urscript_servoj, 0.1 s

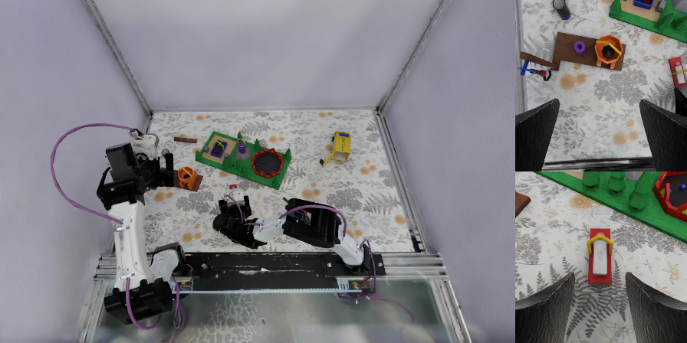R joints 77 126 66 24 63 33, 242 119 42, 95 17 -26, 18 -98 0, 58. L joints 16 54 63 -52 15 14, 247 344 253, 76 -3 -65, -6 -100 -2, 88. Camera -170 14 965, 51 2 -86, 0 -100 -2
servoj([1.3457, 2.2032, 1.1534, 0.4264, 1.0954, 0.5680]) # right
rq_move(88) # right
servoj([0.2859, 0.9492, 1.0934, -0.9015, 0.2558, 0.2363]) # left
rq_move(3) # left

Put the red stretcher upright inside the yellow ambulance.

servoj([1.3451, 2.2032, 1.1534, 0.4277, 1.0938, 0.5675]) # right
rq_move(91) # right
servoj([0.3024, 0.9477, 1.1319, -0.9413, 0.2997, 0.2515]) # left
rq_move(0) # left
